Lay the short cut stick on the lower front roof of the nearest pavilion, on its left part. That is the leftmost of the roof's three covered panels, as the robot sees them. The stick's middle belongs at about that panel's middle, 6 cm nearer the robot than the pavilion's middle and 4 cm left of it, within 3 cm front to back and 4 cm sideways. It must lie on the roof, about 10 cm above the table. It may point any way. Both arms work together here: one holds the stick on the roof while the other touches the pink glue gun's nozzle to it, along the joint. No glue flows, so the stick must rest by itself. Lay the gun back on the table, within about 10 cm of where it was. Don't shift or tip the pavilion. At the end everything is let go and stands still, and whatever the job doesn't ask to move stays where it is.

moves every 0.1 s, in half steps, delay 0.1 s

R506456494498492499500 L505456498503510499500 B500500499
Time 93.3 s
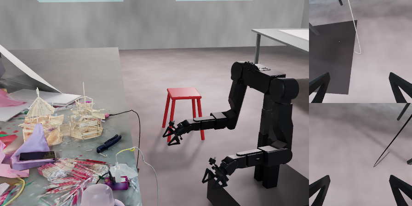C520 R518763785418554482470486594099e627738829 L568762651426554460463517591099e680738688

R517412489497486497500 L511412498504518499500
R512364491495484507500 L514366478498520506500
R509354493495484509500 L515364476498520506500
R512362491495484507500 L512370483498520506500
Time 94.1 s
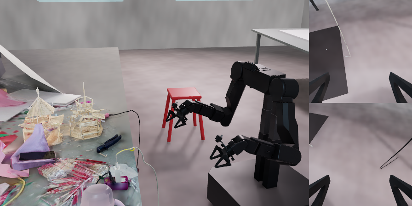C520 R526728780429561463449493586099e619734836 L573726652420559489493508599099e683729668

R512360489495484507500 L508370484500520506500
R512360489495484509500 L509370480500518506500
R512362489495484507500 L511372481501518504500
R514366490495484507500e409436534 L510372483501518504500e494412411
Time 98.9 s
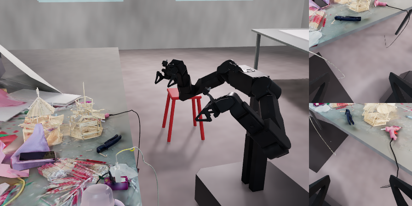C520 R510662772444558441427499569099e556691852 L551662645425557532540501592099e647686622

B520501496
B520501496
B520501496
B520501496
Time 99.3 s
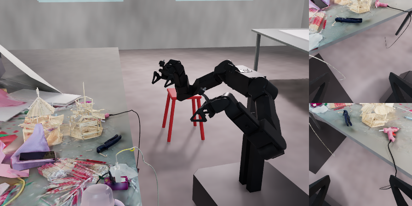C520 R505662771443558441428500569099e552691851 L544662644425557533541501591099e640686621

B520500496
B520500496
B520500495
B520500495
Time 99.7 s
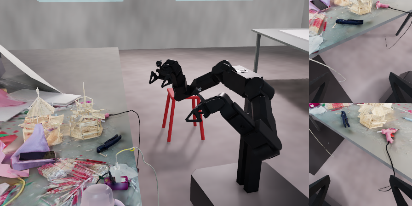C520 R501662771443558442429499570099e548691850 L540662643425557533541501591099e635686619

B520500496
B520500496
B520500496
B520499496
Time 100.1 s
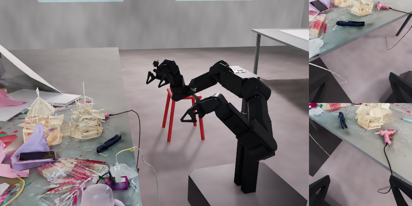C520 R496662771442558442429500571099e544691849 L533662642425557534542501591099e628686618

B521499496
B521499496
B521499496
B520499495
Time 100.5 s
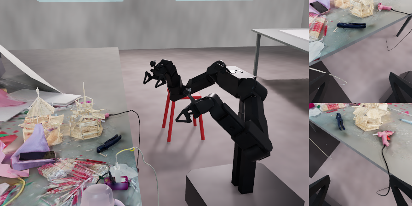C520 R492662771442558443430499571099e540691849 L528662642426557534543501590099e623686617

B520499495
B520500496
B520500496
B520500496
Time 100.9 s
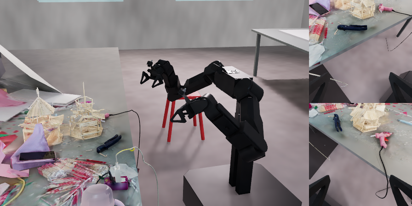C520 R487662771441558443430499572099e537691849 L522662642426557535544501590099e617686616

B520499496
B520499496
B520499496
B520499496
